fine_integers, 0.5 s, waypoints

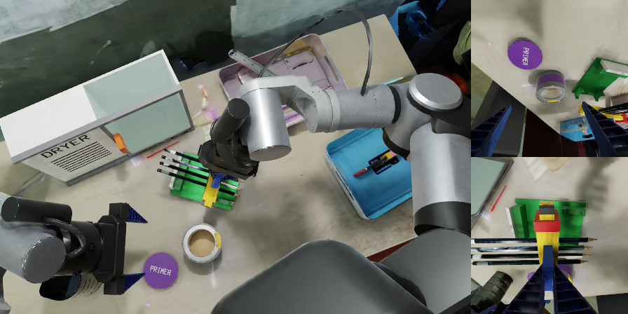R 339 -69 133, 10 29 -95, -70 -66 -27, 12. L 290 145 156, -18 -33 -93, 85 -53 2, 103. Camera 172 -11 982, 21 -13 -97, -53 -85 0
33872,-6916,13337,-26141,10950,313,1201,29040,14508,15611,25349,14092,-4834,10300

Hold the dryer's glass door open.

35884,-4118,16945,-23563,8944,-2574,0,31354,14764,17386,23764,14140,-7001,10340
